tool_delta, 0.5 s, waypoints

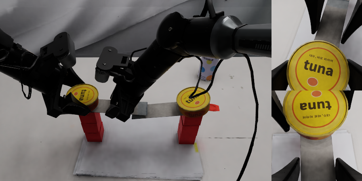R -68 352 326, -59 81 7, 13 1 99, 46. L -139 326 330, 57 80 19, 26 5 -97, 72. Camera 488, -3 69 73, 100 4 0

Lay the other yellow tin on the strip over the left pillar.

R500500500500500500454 L499503505500499500460
